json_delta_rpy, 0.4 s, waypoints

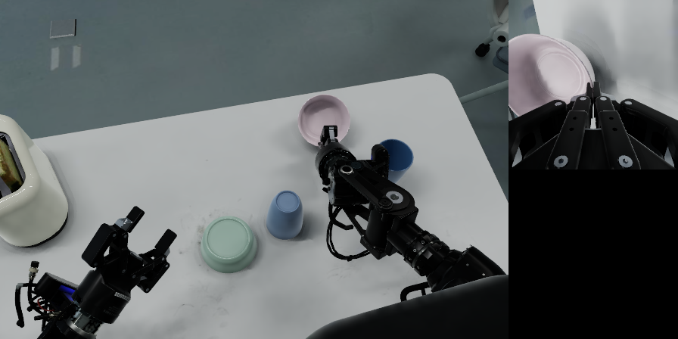R 573 -203 36, 71 -12 -69, -68 13 -72, 3. L 386 150 236, 67 -72 20, 14 38 91, 86. Camera 87 60 914, 46 -10 -88, -21 -98 0

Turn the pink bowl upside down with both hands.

{"right": {"position": {"x": -15.1, "y": 11.3, "z": 48.5}, "rotation": {"roll": 4.5, "pitch": -8.7, "yaw": 6.7}, "grip": 0.00}, "left": {"position": {"x": 2.9, "y": -37.1, "z": 14.8}, "rotation": {"roll": -8.8, "pitch": 13.8, "yaw": -7.0}}}
